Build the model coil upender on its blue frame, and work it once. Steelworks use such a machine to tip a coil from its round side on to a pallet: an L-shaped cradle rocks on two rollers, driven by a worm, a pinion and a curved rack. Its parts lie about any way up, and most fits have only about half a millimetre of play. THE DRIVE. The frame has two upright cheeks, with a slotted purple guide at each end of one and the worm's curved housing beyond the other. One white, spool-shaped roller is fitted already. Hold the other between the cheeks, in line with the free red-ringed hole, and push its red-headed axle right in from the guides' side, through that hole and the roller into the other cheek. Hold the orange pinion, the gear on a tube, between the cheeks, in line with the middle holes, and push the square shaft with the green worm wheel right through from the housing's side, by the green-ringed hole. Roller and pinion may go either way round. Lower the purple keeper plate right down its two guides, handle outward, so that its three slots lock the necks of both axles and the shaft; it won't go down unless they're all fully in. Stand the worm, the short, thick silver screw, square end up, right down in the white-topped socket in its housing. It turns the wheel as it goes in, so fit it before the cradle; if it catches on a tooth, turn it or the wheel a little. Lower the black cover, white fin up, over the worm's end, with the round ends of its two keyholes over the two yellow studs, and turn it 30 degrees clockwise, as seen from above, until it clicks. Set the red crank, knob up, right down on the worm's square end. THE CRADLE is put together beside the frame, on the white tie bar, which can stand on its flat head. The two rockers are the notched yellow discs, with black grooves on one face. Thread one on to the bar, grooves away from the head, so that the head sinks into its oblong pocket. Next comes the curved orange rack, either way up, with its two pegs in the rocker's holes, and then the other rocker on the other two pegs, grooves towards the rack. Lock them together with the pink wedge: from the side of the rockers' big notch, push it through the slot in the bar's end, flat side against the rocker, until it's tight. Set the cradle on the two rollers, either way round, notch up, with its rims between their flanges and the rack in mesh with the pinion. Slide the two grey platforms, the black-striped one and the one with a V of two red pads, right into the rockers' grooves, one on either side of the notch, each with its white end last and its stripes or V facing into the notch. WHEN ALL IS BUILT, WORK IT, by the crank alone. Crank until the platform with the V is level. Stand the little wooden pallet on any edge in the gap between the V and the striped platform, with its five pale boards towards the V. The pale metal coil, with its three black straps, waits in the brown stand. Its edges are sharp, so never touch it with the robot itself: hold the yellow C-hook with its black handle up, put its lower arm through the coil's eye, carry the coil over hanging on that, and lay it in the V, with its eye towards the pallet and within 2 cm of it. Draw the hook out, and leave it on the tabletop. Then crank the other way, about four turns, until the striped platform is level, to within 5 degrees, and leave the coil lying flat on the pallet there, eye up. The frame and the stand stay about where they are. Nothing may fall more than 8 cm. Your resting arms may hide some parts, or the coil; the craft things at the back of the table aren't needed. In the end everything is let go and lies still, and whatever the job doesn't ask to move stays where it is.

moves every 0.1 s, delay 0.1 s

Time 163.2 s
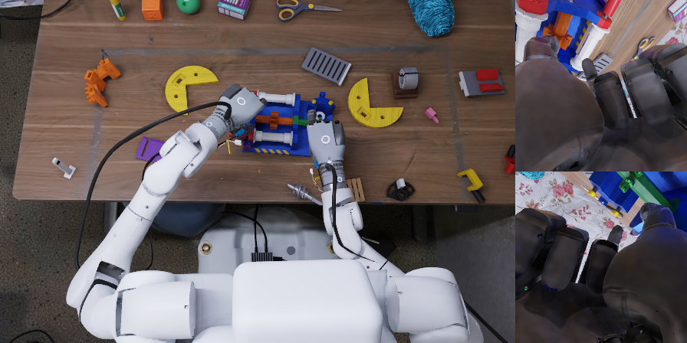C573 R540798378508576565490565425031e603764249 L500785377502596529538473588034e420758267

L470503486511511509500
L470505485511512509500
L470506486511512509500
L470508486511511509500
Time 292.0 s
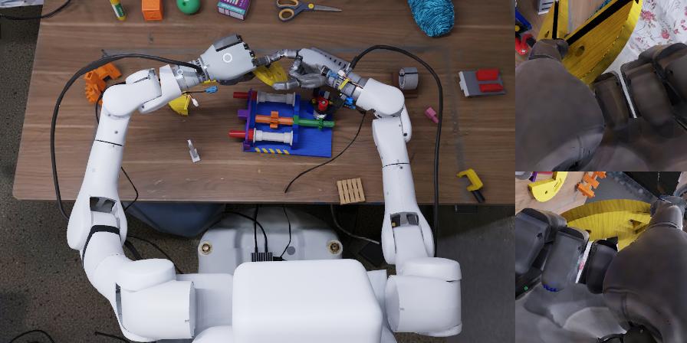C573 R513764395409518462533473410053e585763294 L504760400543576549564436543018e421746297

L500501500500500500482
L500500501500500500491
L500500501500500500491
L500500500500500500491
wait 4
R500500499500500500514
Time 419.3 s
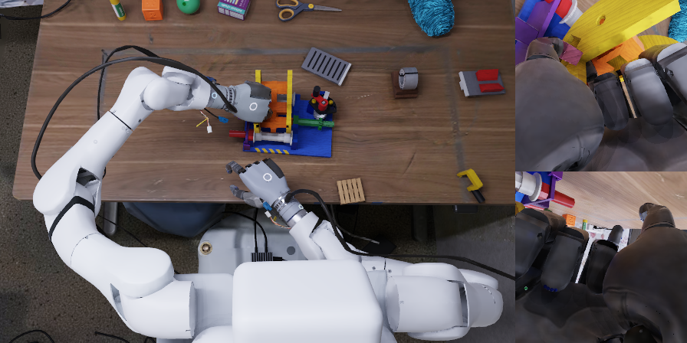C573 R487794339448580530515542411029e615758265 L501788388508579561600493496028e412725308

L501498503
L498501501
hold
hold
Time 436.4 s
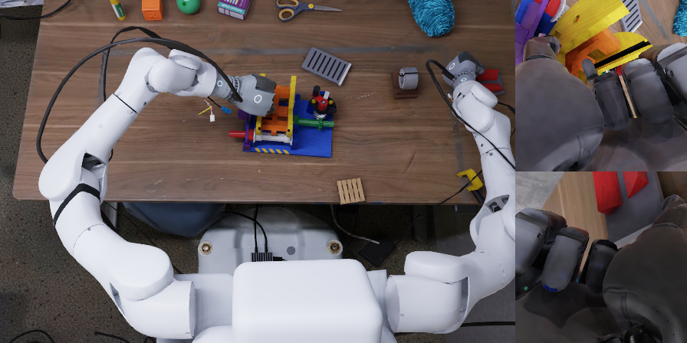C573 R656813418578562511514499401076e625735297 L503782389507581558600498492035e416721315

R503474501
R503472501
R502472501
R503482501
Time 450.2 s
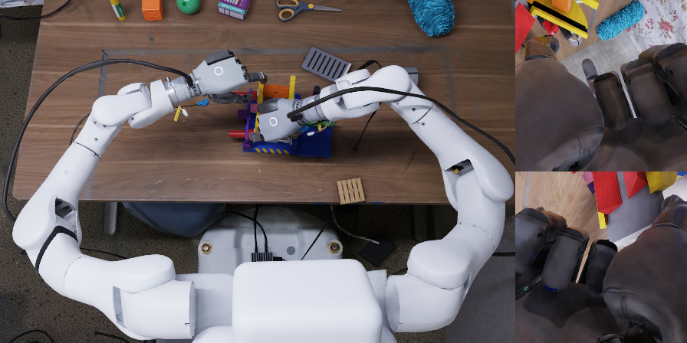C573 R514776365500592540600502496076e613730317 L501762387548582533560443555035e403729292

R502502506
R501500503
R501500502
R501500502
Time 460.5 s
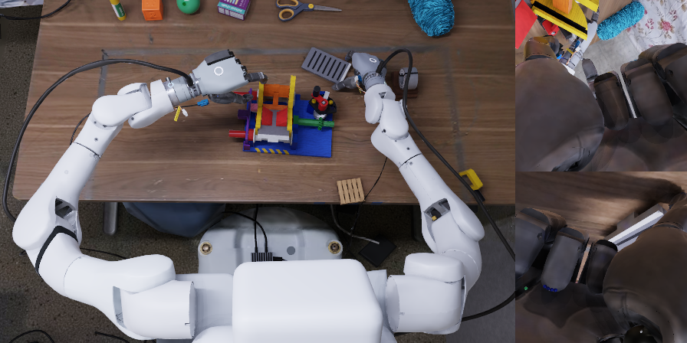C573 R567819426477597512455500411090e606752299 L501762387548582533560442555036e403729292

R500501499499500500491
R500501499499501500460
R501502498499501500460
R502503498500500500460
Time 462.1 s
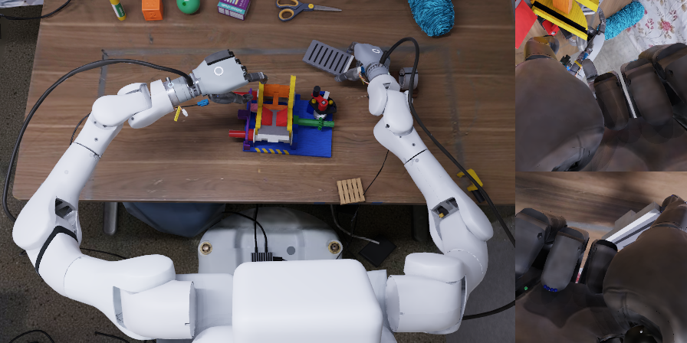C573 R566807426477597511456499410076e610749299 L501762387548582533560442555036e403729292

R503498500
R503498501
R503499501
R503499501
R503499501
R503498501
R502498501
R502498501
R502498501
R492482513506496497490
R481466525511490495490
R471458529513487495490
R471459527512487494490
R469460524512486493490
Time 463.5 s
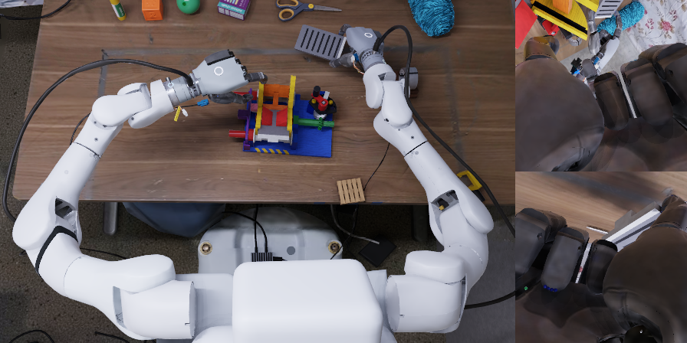C573 R559795434481596522468515406076e609747303 L501762387548582533560442555036e403729292

R468459522512486493490
R467461518512486493490
R467461515512486493490
R467463512511486493490
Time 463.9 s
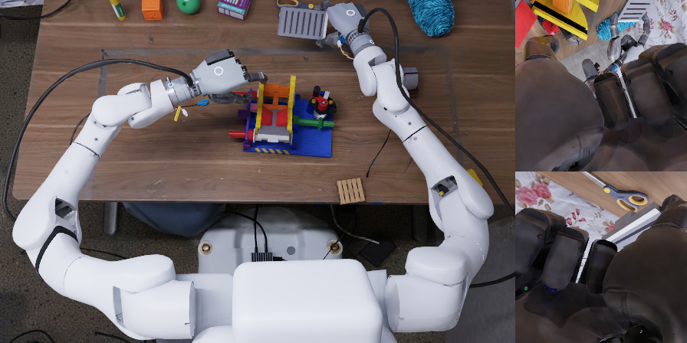C573 R546779442485592535490534406076e608742310 L501762387548582533560442555036e403729292

R467464510511486493490
R466466507510485492490
R466468505510485492490
R468469503510485492490
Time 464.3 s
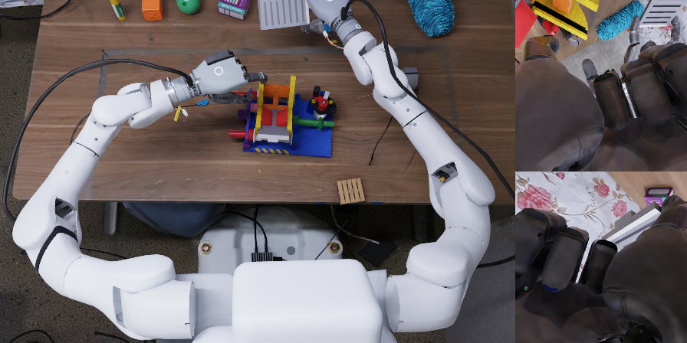C573 R533765445486588546513548413076e607736316 L501762387548582533560442555036e403729292

R469472500509486491490
R470474497509486490490
R469475495509485491490
R472479494508485490490
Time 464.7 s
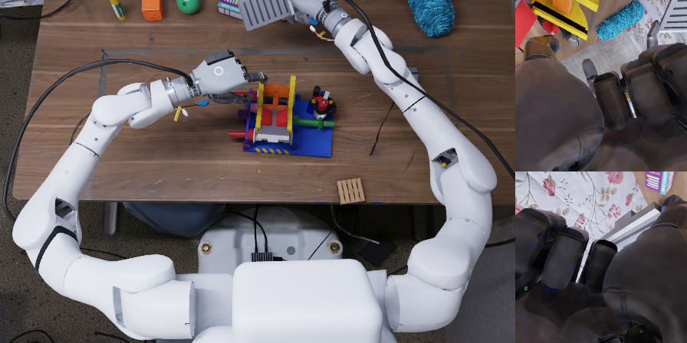C573 R522756444486583554534555424076e606731321 L501762387548582533560442555036e403729292

R475482493507485490490
R477484491507486489490
R479486490507486489490
R481489488506486488490
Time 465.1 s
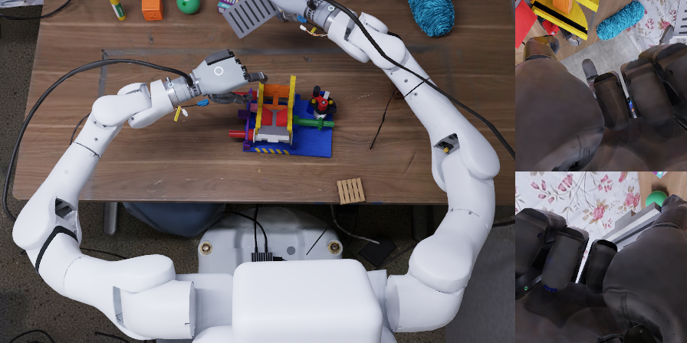C573 R512749440486579560557556440076e604724326 L501762387548582533560442555036e403729292

R484491488505486488490
R488493487505486487490
R492495487504487487490
R497497487503487486490
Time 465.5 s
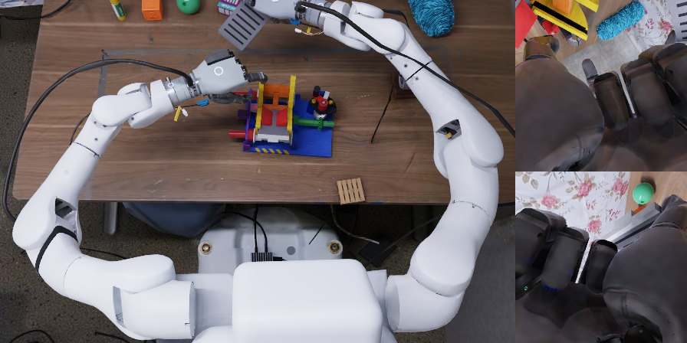C573 R506746434488576564579547460076e603715330 L501762387548582533560442555036e403729292

R500498487503488485490
R505499487502489485490
R508500486501488485490
R514500488501490485490
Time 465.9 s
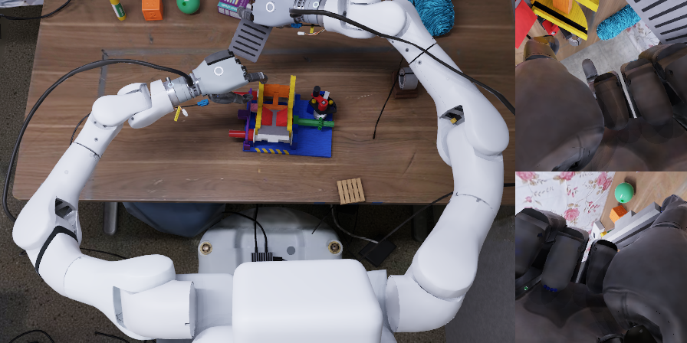C573 R506747429492575565591532474076e601707333 L501762387548582533560442555036e403729292

R516499491500492486490
R513499493500494490490
R511498496500497493490
R509500496500498494490
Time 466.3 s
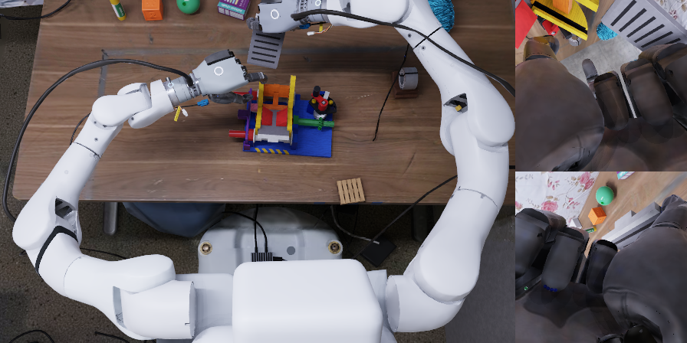C573 R512748425498576565598514486076e600698335 L501762387548582533560442555036e403729292

R510500497500498494490
R508500497499498495490
R507500497499498496490
R506500497500498496490
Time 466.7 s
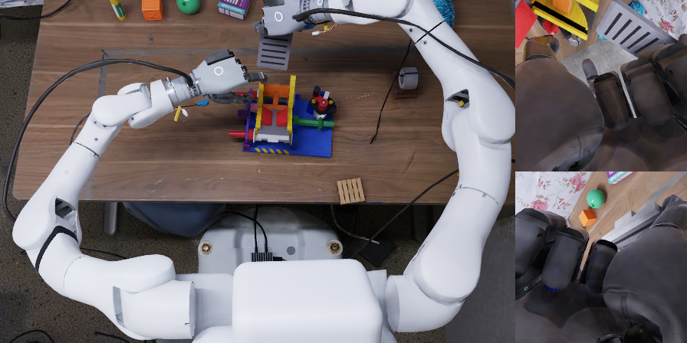C573 R516748423503576565599505490076e599695336 L501762387548582533560442555036e403729292

R506500497500499496490
R504500498
R502500499e500492500
Re500493500
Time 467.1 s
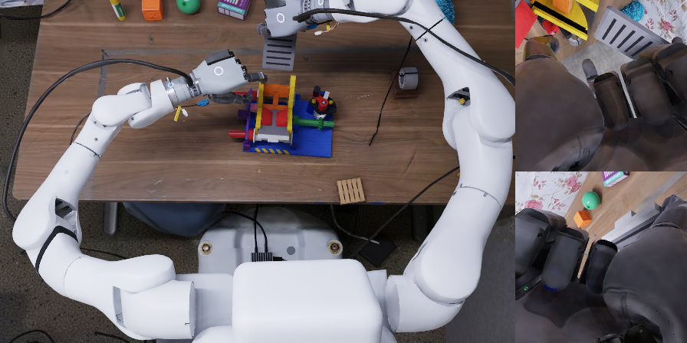C573 R518748423505576565600501491076e599693336 L501762387548582533560442555036e403729292

R502500500
hold
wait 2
R500501500499499500490
R499502499498498500490
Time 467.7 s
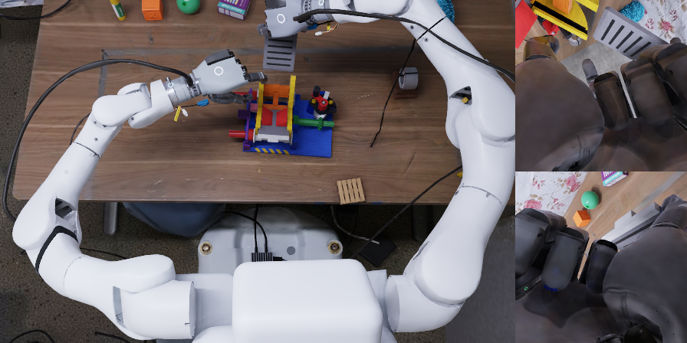C573 R519748422505576565600501491076e600692336 L501762387548582533560442555036e403729292

R499502499
hold
hold
hold
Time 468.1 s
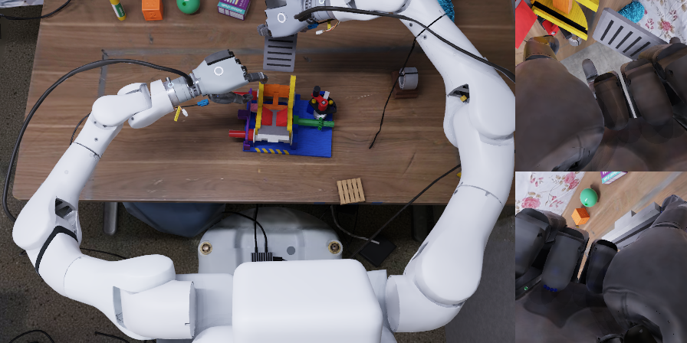C573 R518748422504577564600501493076e599691336 L501762387548582533560442555036e403729292

hold
hold
hold
R500501500
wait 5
R499502499
R499504498
R499504497
R500504498
R501503498500501500490
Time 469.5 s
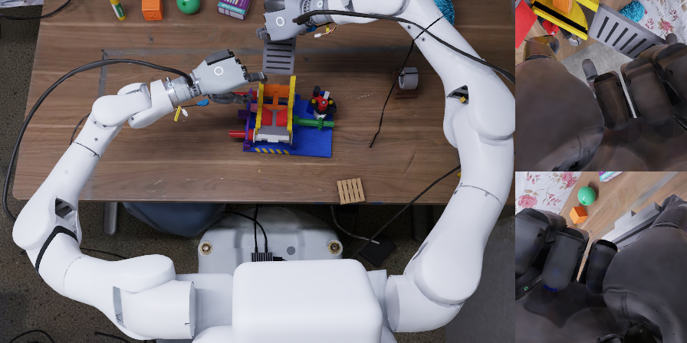C573 R518750421504577564600500493076e599692336 L501762387548582533560442555036e403729292

R501503498
R500503498
R500502498
R500502498
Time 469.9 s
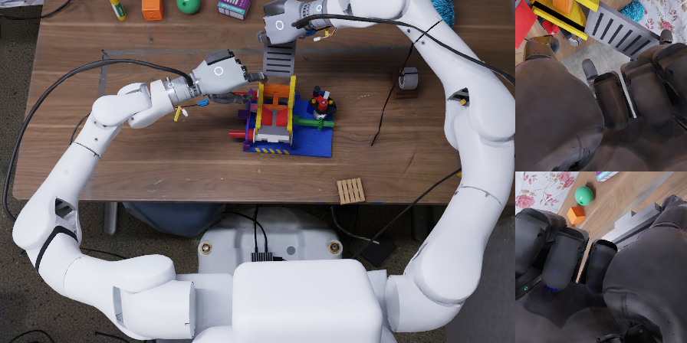C573 R518752420505577564600500493076e600693336 L501762387548582533560442555036e403729292

R500503498
R500503497
R500503497
hold
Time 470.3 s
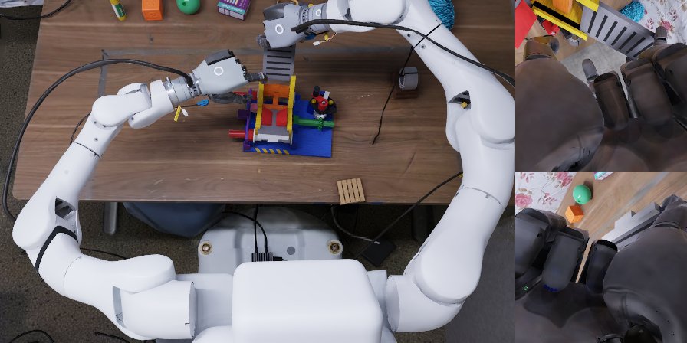C573 R518754419505577564600500493076e601695335 L501762387548582533560442555036e403729292

hold
R500498501
R500498501
hold
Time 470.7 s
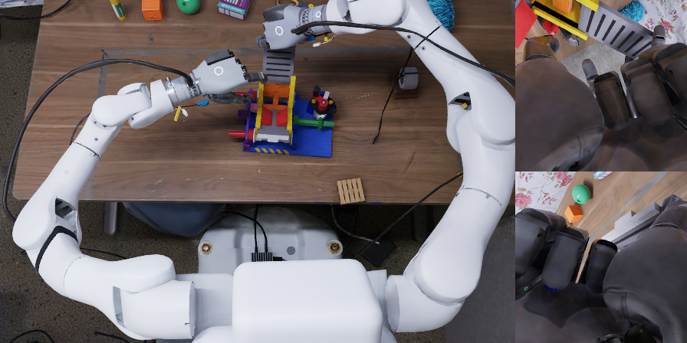C573 R518754418505577564600500492076e601695335 L501762387548582533560442555036e403729292

hold
R500506496
R499514490
R498521486
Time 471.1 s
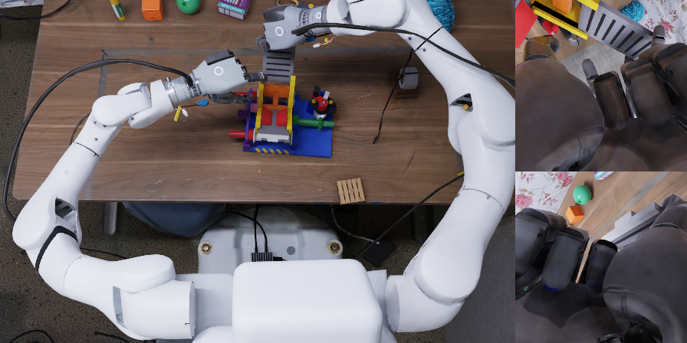C573 R518755418505576564600501492076e603696334 L501762387548582533560442555036e403729292

R498522485
R499521486
R499521486
R499515490
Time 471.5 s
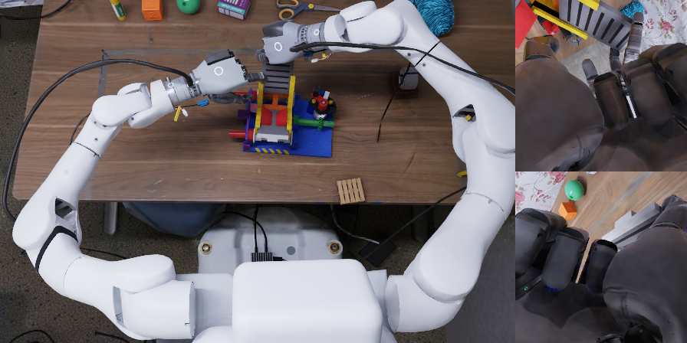C573 R518761414505576564600501492076e606700332 L501762387548582533560442555036e403729292

R499513491
R499512492
R499513491
R499511492
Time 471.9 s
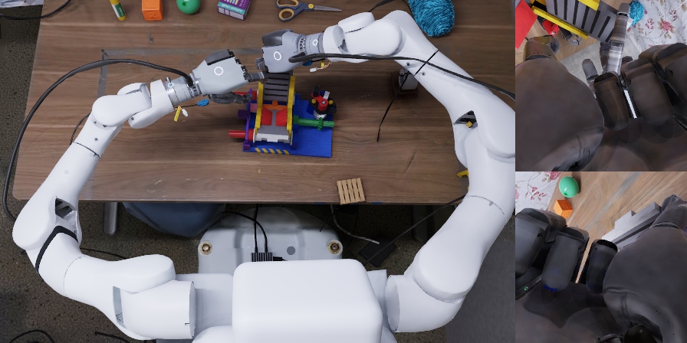C573 R517766410505576564600501492076e608703331 L501762387548582533560442555036e403729292

R499510493
R500509494
R500507495
R500507495
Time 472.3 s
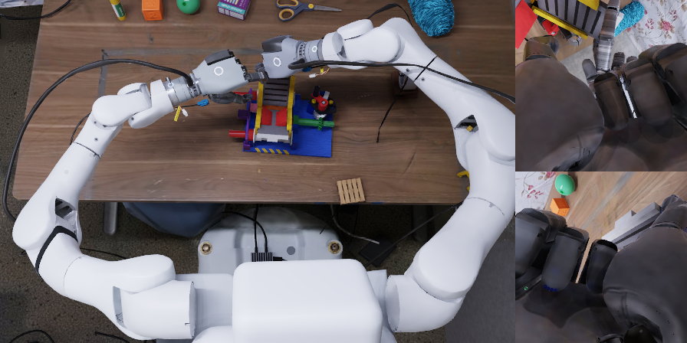C573 R517769408505577564600501492076e609705330 L501762387548582533560442555036e403729292

R499508495
R499507496
R500505497
R500503498
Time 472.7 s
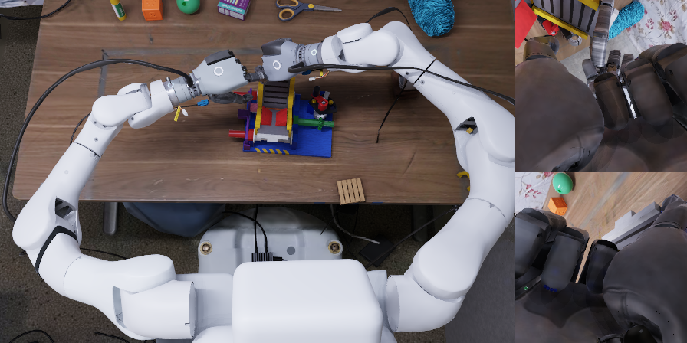C573 R517771407505577564600501492076e609706329 L501762387548582533561443555036e403729292

R500503498
R500503498
R500503498
R500503498
R500503498
R500502498
R500502499
R500502499
R500502499
R500502499
R500502499
R500502499
R500502499
R500502499
R500502499
R500501499e497515498
R500501499e492529497
R500501498e491529496
R500501498
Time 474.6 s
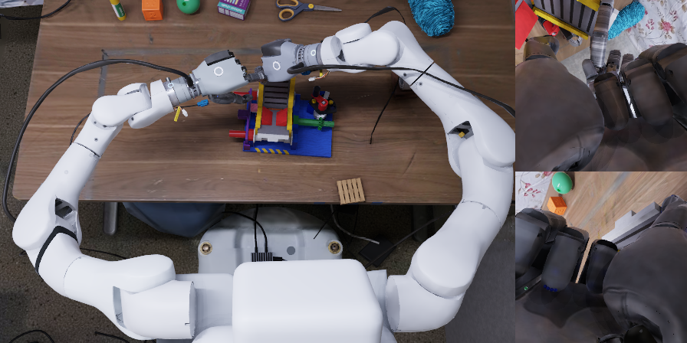C573 R517771407505576565600500493076e608712329 L501762387548582533561443555036e403729292

R500501499
R499501499
hold
hold
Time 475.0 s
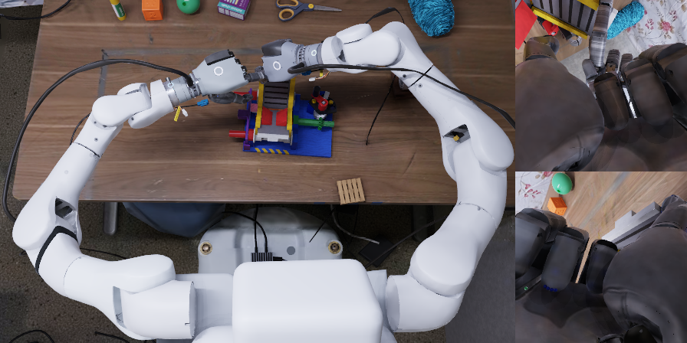C573 R517771407505577564600500492076e607715328 L501762387548582533560443555036e403729292

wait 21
R500498501
R500495502
R500493504
R500490506
R501491506
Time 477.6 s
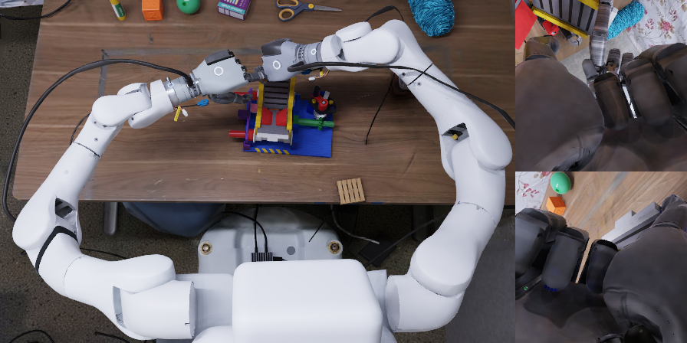C573 R517771407505577563600500492076e606715329 L501762387548582533560443555036e403729292

R500491505
R500492505
R500492505
R500492505
R500492505
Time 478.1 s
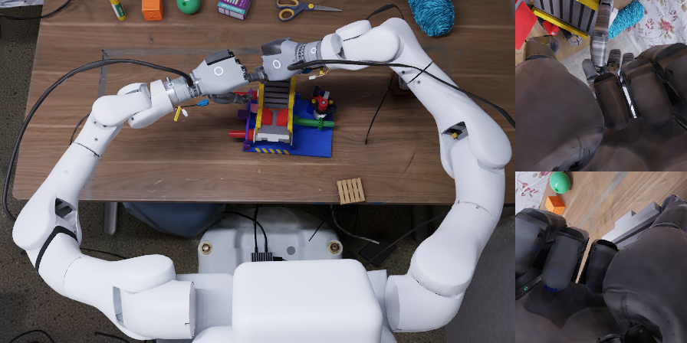C573 R517771407505578563600500493076e606714329 L501762387548582533560443555036e403729292

R500492505
R500493504
R500495503
R500496502
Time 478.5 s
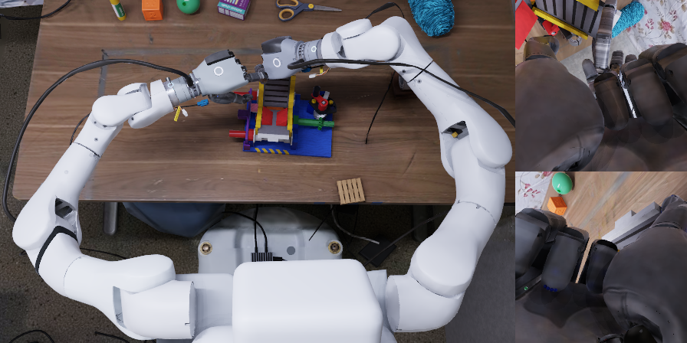C573 R517770408505577563600500493076e606714329 L501762387548582533560443555036e403729292

R500497502
R501497502
R501497502
R500497502
R500497502
R500497502
R500498502
R500498502
R500498502
R500498502
R500498501
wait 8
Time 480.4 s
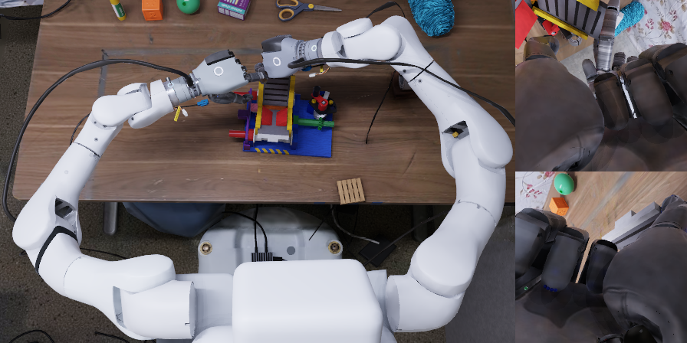C573 R517769408505577564600500492076e606713329 L501762387548582533560443555036e403729292

hold
L485488507500498500500
L470476514501496500500
L462470525503494500500
L463472527503493500500
L471478528503493499500
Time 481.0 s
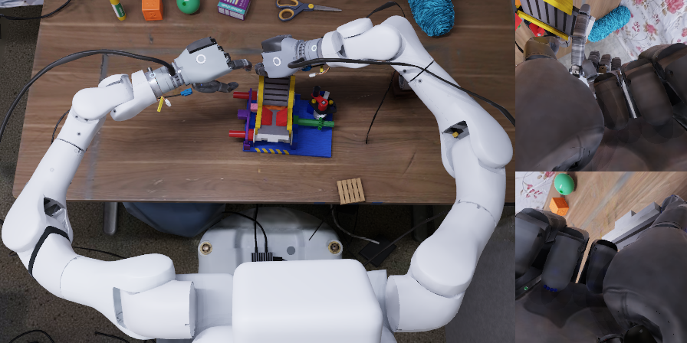C573 R517769408505577564600500492076e606713329 L490754392546581537557441557036e401724292

L477484530503493499500
L483488527502493499500
L488491530503492499500
L491494534504492499500
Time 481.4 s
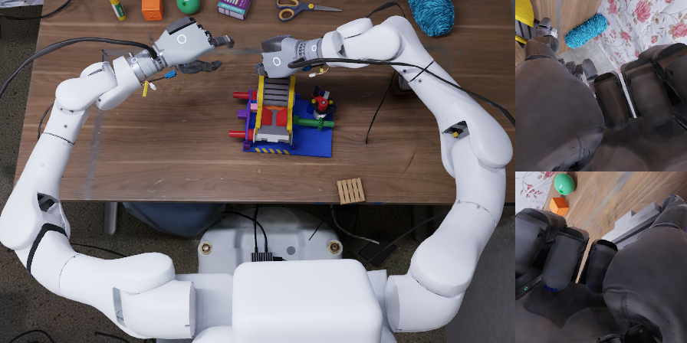C573 R517769408505577564600500492076e606713329 L482747403543579544551439560036e401722293

L494496532503493499500
L502503531502493499500
L510511529502493499500
L514515523502494499500
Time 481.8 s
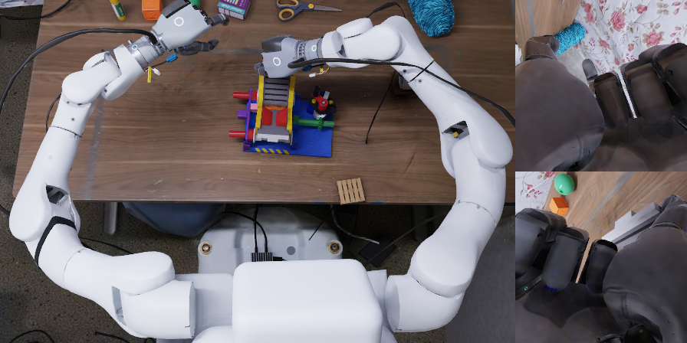C573 R517769408505577564600500492076e606713329 L479746415539576552545435562036e404724297

L508509513501497499500
L508509507500498499500
L509511508
L511511506500498500500
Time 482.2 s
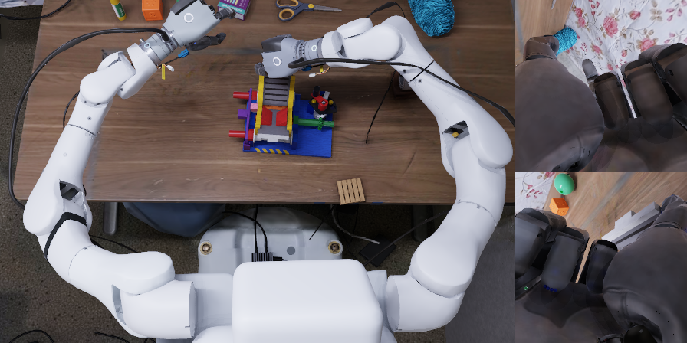C573 R517769408505577564600500492076e606713329 L484750422536575556540434563036e408728300

L508510505
L507508504
L506509503500499499500
L505506504
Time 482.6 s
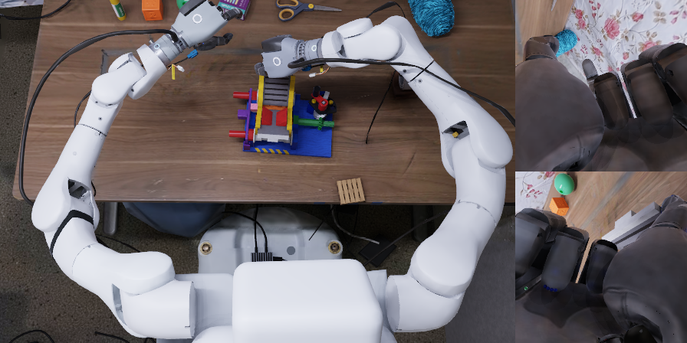C573 R517769408505577564600500492076e606713329 L487753425535574557539433563036e411731302

L505507503
L505508503
L503505503500499500500
L501503501
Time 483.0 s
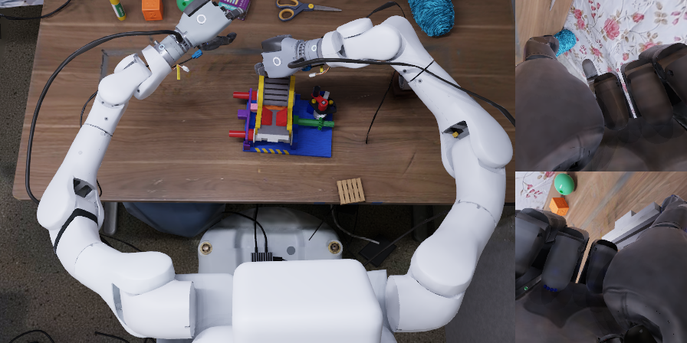C573 R517769408505577564600500492076e606713329 L489755426535574557538433563036e412732303

L501503500
L500503499
L500503499
L500502500
L499502500
L499502500
L499502500
L499502500
L499502500
L500502500
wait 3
